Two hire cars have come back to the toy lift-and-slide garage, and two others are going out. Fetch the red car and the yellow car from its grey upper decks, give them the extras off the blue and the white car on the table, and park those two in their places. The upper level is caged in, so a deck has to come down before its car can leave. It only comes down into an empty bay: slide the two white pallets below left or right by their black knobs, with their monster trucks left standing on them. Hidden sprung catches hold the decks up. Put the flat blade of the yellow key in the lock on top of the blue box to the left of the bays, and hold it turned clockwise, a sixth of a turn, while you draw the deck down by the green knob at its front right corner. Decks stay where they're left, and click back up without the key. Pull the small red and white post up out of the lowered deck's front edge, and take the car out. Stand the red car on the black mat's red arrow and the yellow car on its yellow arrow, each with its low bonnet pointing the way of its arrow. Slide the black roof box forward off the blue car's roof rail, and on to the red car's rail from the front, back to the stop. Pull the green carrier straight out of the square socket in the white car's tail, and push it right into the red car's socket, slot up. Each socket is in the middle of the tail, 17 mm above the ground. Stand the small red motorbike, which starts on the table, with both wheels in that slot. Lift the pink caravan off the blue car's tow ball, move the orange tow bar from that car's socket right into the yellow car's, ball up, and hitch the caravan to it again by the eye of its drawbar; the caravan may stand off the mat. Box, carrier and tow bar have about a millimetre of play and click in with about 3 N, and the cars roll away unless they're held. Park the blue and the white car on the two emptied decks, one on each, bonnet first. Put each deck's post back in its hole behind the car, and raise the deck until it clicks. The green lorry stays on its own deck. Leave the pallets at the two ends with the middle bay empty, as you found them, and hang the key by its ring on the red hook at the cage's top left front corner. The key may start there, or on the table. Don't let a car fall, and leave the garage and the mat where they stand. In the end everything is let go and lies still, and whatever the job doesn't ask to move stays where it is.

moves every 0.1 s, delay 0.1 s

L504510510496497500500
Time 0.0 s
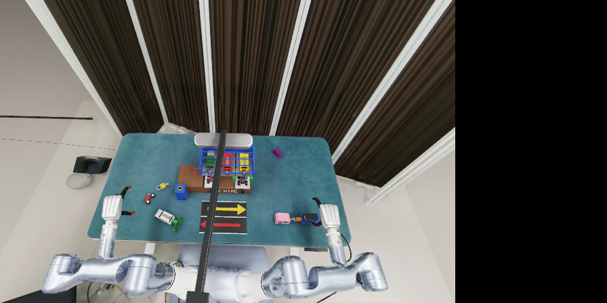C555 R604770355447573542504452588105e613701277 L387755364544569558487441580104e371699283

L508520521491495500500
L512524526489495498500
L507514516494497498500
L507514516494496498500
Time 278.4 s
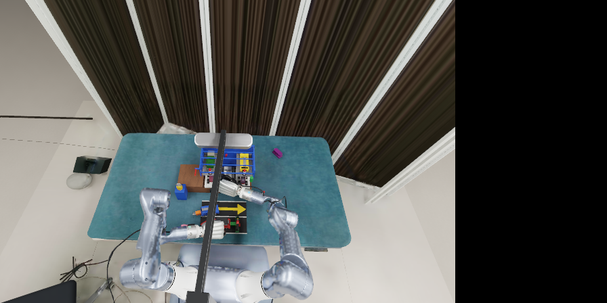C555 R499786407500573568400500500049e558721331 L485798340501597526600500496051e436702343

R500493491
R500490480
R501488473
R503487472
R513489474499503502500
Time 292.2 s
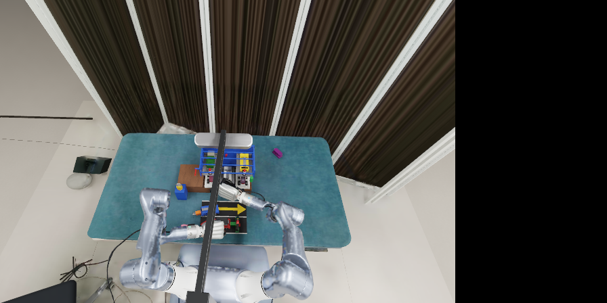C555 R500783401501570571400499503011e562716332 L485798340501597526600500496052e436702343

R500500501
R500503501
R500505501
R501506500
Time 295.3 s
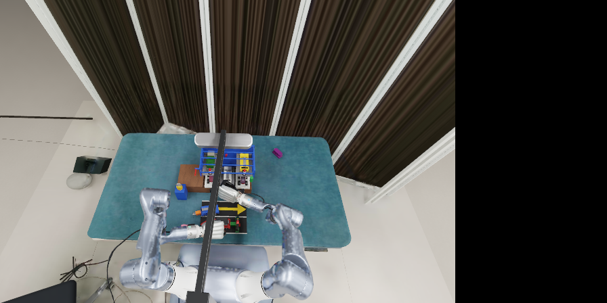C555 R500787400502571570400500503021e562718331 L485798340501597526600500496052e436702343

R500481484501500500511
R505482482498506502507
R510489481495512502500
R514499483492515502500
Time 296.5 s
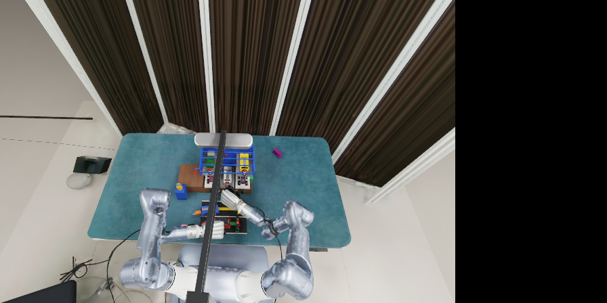C555 R507788389518579559404501528029e569713331 L485798340501597526600500496052e436702343

R502505508
R502505507
R502503506
R502502505
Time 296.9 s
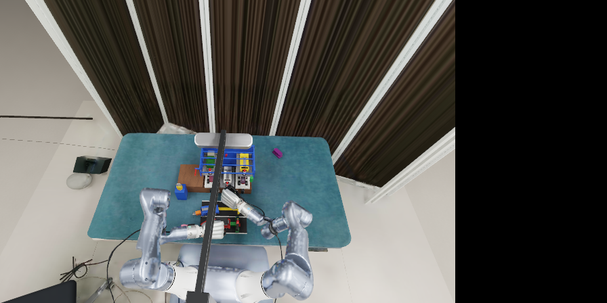C555 R507790391518579558404500529029e569715331 L485798340501597526600500496053e436702343

R502501504
R502500503501500500474
R501499503501500500474
R501499503501501500494
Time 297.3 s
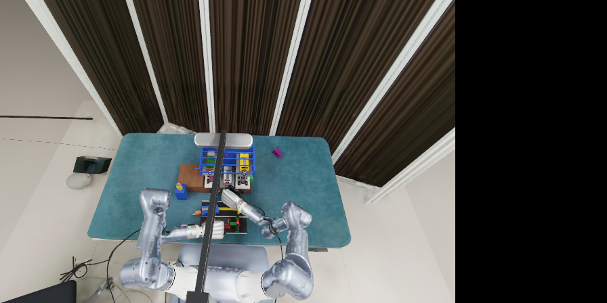C555 R508791391518579559404500528016e568716330 L485798340501597526600500496053e436702343

R501499503
R501499503
R501499503
R501499503
R501499503
R501499503
R501499503
R501499503
R501499503
R501499503
R501499503
R501499503
R501499503
R501499503
R501499503
R501499503
R500495502
R499491500
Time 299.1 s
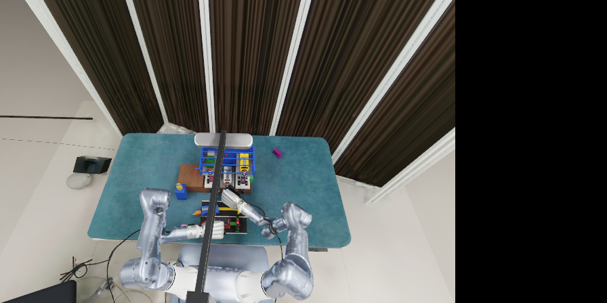C555 R508791391518579559404500529015e569715330 L485798340501597526600500496053e436702343

R500474501
R500461501
R500456501
R500456501
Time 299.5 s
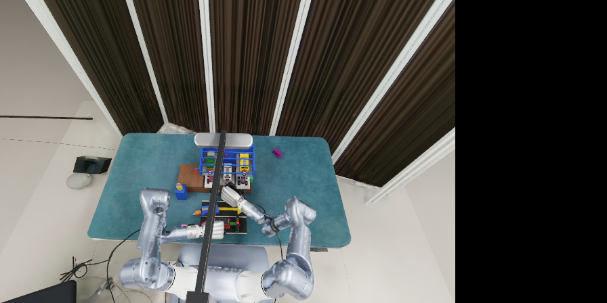C555 R508780391518579559404501529015e571707332 L485798340501597526600500496053e436702343

R500456501
R500456501
R500463501
R500470501
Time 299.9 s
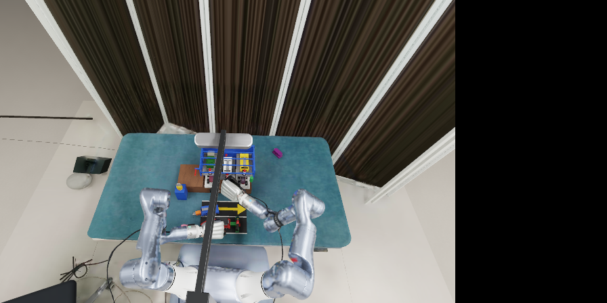C555 R508764391518579559404500529015e574692333 L485798340501597526600500496053e436702343

R500477501
R500481501
R500486501
R499489501
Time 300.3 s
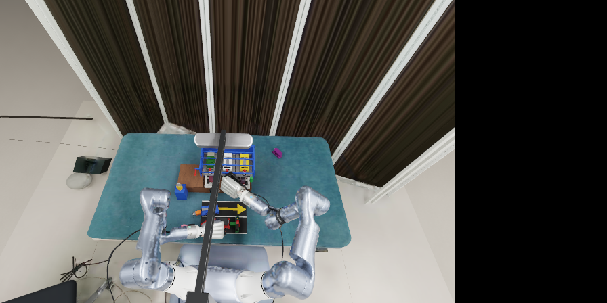C555 R508756391518579559404500529015e575685332 L485798340501597526600500496053e436702343

R499493501
R500495501
R500496502
R499496502
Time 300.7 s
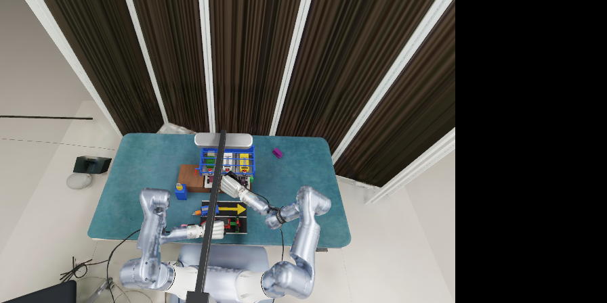C555 R508755391519579558404501529015e575683331 L485798340501597526600500496053e435702343

R499496502
R500496502
R499496502
R499496502
R499496502
R499496502
R500496502
R500496502
R500496502
R500496502
R499496502
R499496502501500501523 L488490500497497498500
R500496502501500501523 L476481500493494497500
R500497502501500501511 L470478502493492496500
